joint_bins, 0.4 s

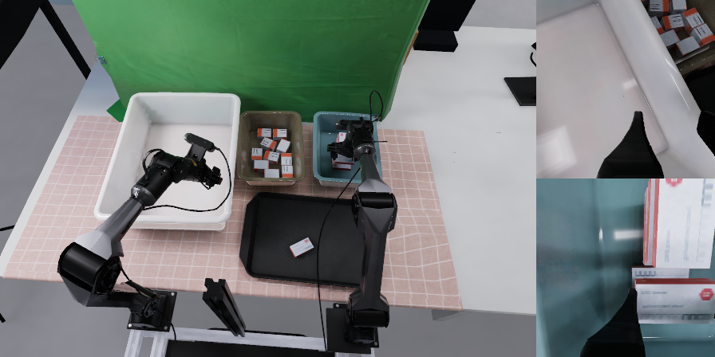R joints 1 133 -121 0 68 4, 527 -282 71, 22 -1 -97, -3 -100 0, 67. L joints -23 83 -72 -1 52 1, 346 154 214, 47 -21 -86, -39 -92 1, 54. Camera -142 -46 1029, 51 3 -86, 6 -100 1

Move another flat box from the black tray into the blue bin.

128 130 133 128 120 128 138 128 128 128 128 128 128 140
